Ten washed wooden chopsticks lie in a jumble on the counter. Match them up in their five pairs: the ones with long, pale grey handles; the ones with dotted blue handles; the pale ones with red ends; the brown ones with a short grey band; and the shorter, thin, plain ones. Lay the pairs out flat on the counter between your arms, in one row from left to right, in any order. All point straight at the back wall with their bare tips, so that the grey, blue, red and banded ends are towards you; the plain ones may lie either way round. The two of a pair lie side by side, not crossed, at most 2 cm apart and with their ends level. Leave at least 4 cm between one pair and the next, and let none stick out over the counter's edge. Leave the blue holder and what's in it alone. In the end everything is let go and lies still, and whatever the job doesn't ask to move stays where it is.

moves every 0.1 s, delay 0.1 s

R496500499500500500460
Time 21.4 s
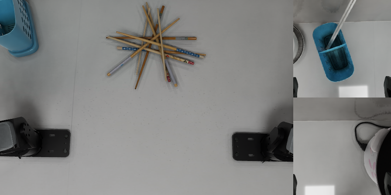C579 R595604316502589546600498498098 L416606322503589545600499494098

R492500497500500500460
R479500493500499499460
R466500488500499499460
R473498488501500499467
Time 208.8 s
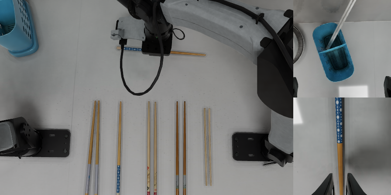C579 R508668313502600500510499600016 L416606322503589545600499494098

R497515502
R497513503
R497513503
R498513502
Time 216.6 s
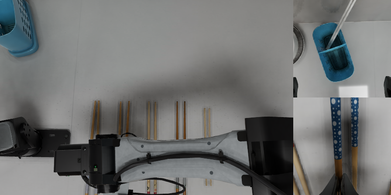C579 R486670243503600500400503506006 L416606322503589545600499494098

R499510497500496502500
R499509497500497502500
R499508497500497502500
R499506497500498502500
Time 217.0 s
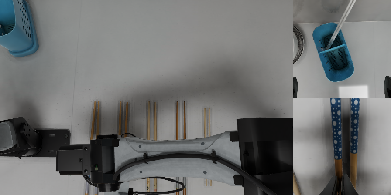C579 R486674243503600500400503504006 L416606322503589545600499494098

R500505498
R500504498
R500503498
R500501498
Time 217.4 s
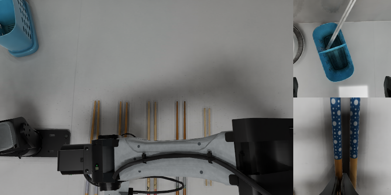C579 R485676243502600500400502504006 L416606322503589545600499494098

R501500498
R501499498
R502499498
R502499498
R502499498
R501498498
R501499498500498501514
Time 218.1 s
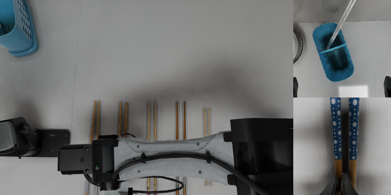C579 R485676243502600500400502504006 L416606322503589545600499494098

R501498498500498501505
R501498498
R501498498500498501495
R501498498
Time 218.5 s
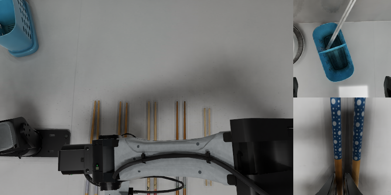C579 R485677243502600500400502504011 L416606322503589545600499494098

R501498498
R501497498
R500495498
R498494498500499502500
R498486498
R499478498
R499465498
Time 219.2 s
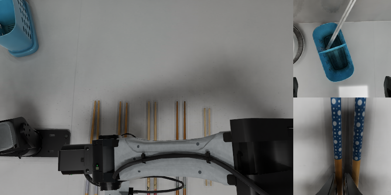C579 R485677243502600500400502503011 L416606322503589545600499494098

R498454499500500503500
R505444508500505504500
R515440516500509503500
R525447524500512502500
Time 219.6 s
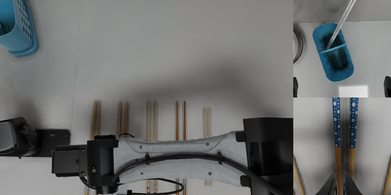C579 R486668243502600500400502503011 L416606322503589545600499494098

R529456531500513501500
R531465533500513501500
R536476533500512500500
R538482532500512499500
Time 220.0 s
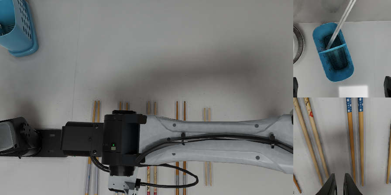C579 R493656252500600500401500515011 L416606322503589545600499494098

R537485532500511500500
R534487533500511501500
R534489533500510501500
R533490532500509502500
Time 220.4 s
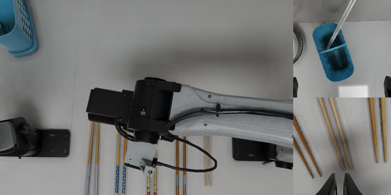C579 R504654262502600500404502528011 L416606322503589545600499494098

R533491532501509502500
R533492531501509502500
R532492531501508502500
R532493532501508502500
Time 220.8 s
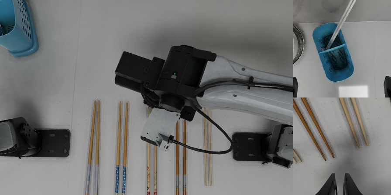C579 R515653273503600499408503540011 L416606322503589545600499494098

R532493531501508502500
R529493528501507502500
R522493520501504501500
R518493515501503501500
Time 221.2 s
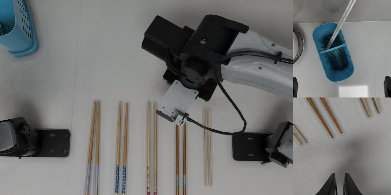C579 R524653283502600499413503550011 L416606322503589545600499494098

R517493512501503501500
R518494512501504501500
R517493510501504501500
R514493508501503501500
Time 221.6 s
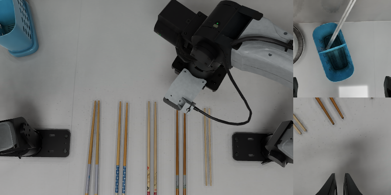C579 R528653288502600499416503553011 L416606322503589545600499494098

R512493506501503501500
R510494505
R510494504501503501500
R511494504501504501500
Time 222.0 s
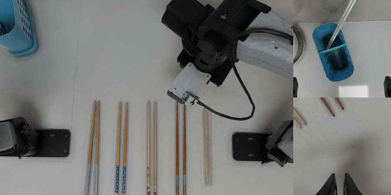C579 R531653290502600498417503556011 L416606322503589545600499494098

R511494504501505501500
R509493503501503501500
R506493501
R505493499
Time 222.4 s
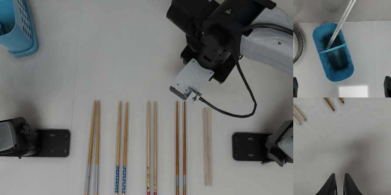C579 R532653292502600498419503559011 L416606322503589545600499494098

R505493499
R505493499
R505493499
R505493499
R505493499
R504494499
R503497499
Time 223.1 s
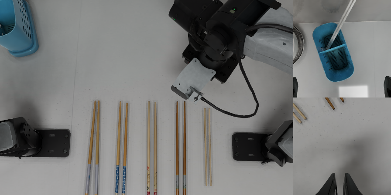C579 R533652292501600499419501559011 L416606322503589545600499494098

hold
hold
hold
R498501497500499500506
R494501494500497500506
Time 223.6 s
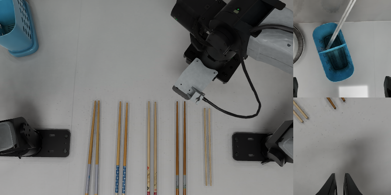C579 R534651292501600499419501559012 L416606322503589545600499494098

R484500484500494500500
R474500475501492500500
R475500477501493500500
R474500477501496500500
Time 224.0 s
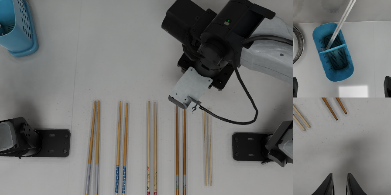C579 R529652286501600499415502552016 L416606322503589545600499494098

R471500477501498500500
R466500474501497500500
R471499481
R471498482501499501500
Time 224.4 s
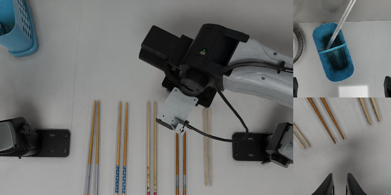C579 R521652278502600499411502545016 L416606322503589545600499494098

R469498479501499501500
R463499473500497501500
R471500478
R472500478500498501500
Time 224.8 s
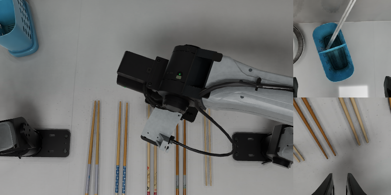C579 R513652270502600500409502540016 L416606322503589545600499494098

R469499476500498501500
R462499470500496501500
R469500476500497501500
R472501476500498501500
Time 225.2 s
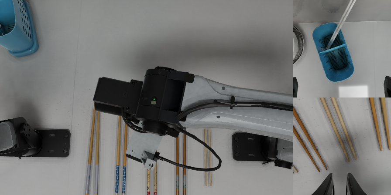C579 R504652263502600500406501535016 L416606322503589545600499494098

R471500474500498500500
R464500469500496501500
R470501474500497501500
R473502475500497500500
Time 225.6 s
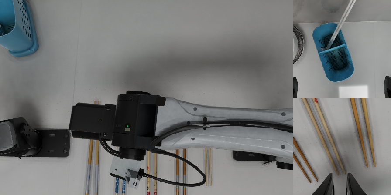C579 R496651255501600500405501530016 L416606322503589545600499494098

R472501474500497500500
R464501469500496500500
R473502474500497500500
R474505474500497499500
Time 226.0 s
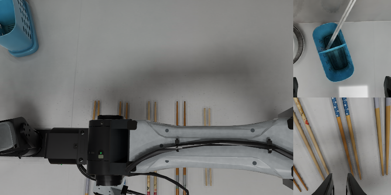C579 R487651247500600500403500524016 L416606322503589545600499494098

R475506474500497499500
R466506468500495500500
R474507472500496499500
R476511473500496499500
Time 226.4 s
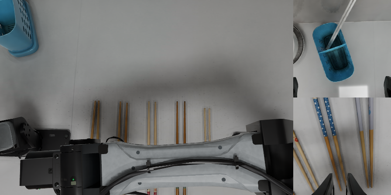C579 R478652240500600500402500519016 L416606322503589545600499494098

R476515474500496498500
R472517472500495499500
R478516475500496499500
R484518479500496499500
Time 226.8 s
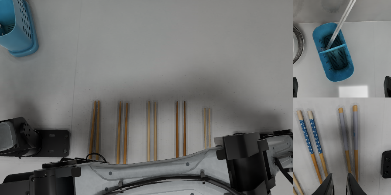C579 R470655233500600500401500513016 L416606322503589545600499494098

R487518484500496499500
R485519485500496500500
R486520485500496499500
R490516487500496500500
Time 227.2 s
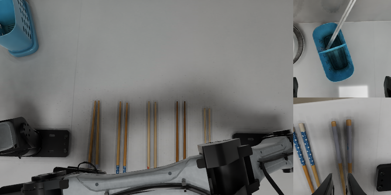C579 R466659229501600501401501510016 L416606322503589545600499494098

R492515489
R494514492
R494516492
R494519492
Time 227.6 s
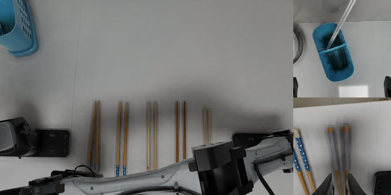C579 R465661228501600501400501509016 L416606322503589545600499494098

R495519492
R495519493
R495519493
R495516493
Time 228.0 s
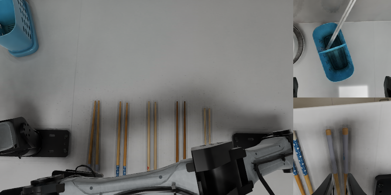C579 R464663228501600501400501509016 L416606322503589545600499494098

R495514493
R496514493
R497513493
R497513493
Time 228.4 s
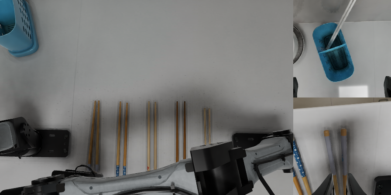C579 R464664228500600501400500509016 L416606322503589545600499494098

R497513493
R497513493
R497513493
R497515493
R497516494
R497517496
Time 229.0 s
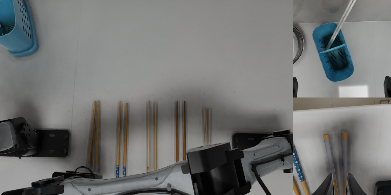C579 R464666227501600501400501508016 L416606322503589545600499494098

R497518498
R497517499
R495516498
R495515498
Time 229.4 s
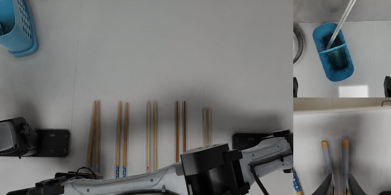C579 R464671226502600501400501507016 L416606322503589545600499494098

R496514498
R497514499
R497513499
R497512499
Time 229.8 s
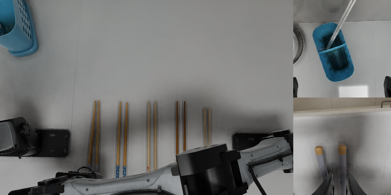C579 R463674226501600501400501507016 L416606322503589545600499494098

R498512499
R499510499
R499507499
R499505499
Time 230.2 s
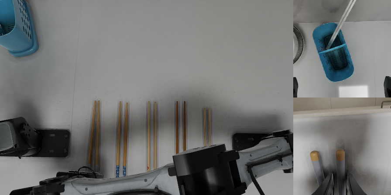C579 R462676226501600501400501507016 L416606322503589545600499494098

R499504499
R499504499
R500504499
R500504499
R500502499
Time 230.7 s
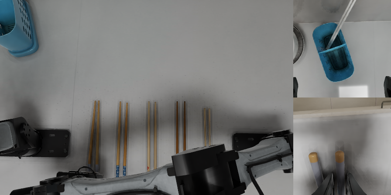C579 R462677226501600501400501507016 L416606322503589545600499494098

R500502499499499499495
R500502499499499499495
R499502499499500500494
R499502499499500500495
R500502499499500500495
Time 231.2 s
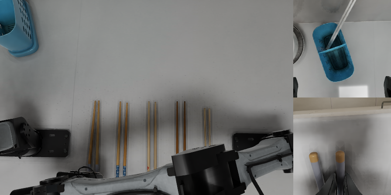C579 R462677226501600501400501507009 L416606322503589545600499494098

R500502499499500500495
R500503499499500500495
R500502499499500500495
R500503499499500500495
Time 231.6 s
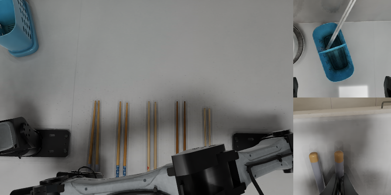C579 R462677226501600501400501507006 L416606322503589545600499494098

R500502499499500500507
R500502499
R500503499
R500503499
R500502499
R500503499
R500502499
R500503499
R499500499
R498498499
R498490499
R498482499
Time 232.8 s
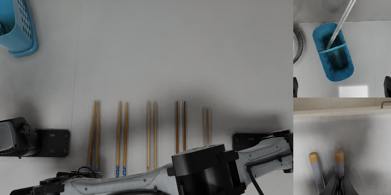C579 R462677226501600501400501507006 L416606322503589545600499494098

R499474499
R501469499499499500500
R507477499500497499500
R512485498501494498500
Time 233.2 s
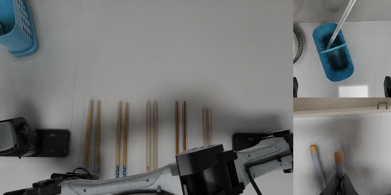C579 R461671226499600500400499506006 L416606322503589545600499494098

R512497498501495498500
R510501498501496499500
R504500499500497502500
R498496499499498505500
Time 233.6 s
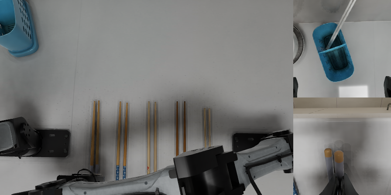C579 R465675225506600502400506502006 L416606322503589545600499494098

R494492499499499506500
R493491499499499506500
R493494499499500505500
R494495499499500505500
